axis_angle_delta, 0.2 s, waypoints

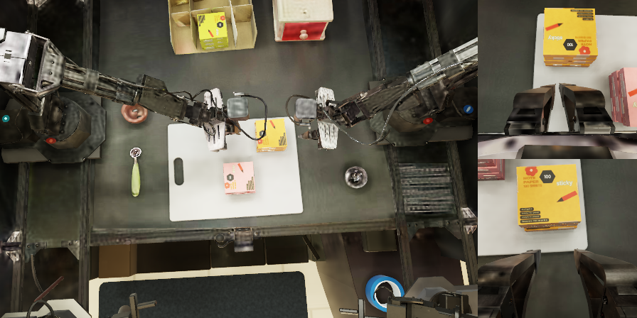R -46 -169 67, 4 52 -85, 100 -4 2, 39. L -38 1 67, 1 -61 -79, -100 -3 2, 4. Camera -312 13 1002, 20 -1 -98, -5 -100 0

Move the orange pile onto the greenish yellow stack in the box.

right position: -1.1 -1.4 -3.0; rotation: -0.63 -0.02 0.77 3.2; gripper: 4.0
left position: -1.0 -0.6 -1.3; rotation: -0.30 -0.50 -0.81 2.0; gripper: 0.3
